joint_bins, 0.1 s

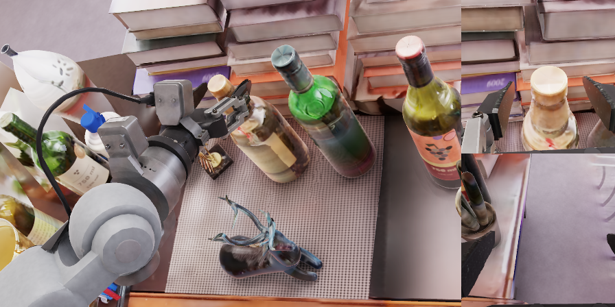R joints -93 72 28 113 13 -27 1, 409 -226 151, 78 9 -62, 14 -99 4, 100. L joints 58 -51 4 -106 -51 17 -39, 558 219 230, 87 2 -50, 2 -100 0, 64. Camera 155 -212 859, 37 50 -78, 22 -87 -45

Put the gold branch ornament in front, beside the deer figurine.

128 128 128 128 128 128 128 255 134 132 126 120 127 128 125 166
